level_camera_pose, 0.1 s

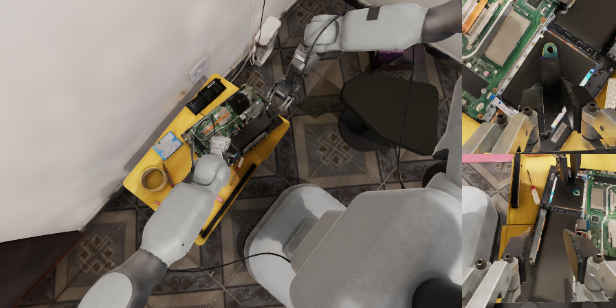R 129 822 289, -47 65 -60, -79 0 61, 35. L -28 922 176, 7 94 33, 98 0 -21, 17. Camera 965, 0 98 18, 100 0 0
R532706322453565440421500561035 L493731294507594533598500479017

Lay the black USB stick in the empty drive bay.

R532706322453565440421500561034 L492734294507594533598500479000
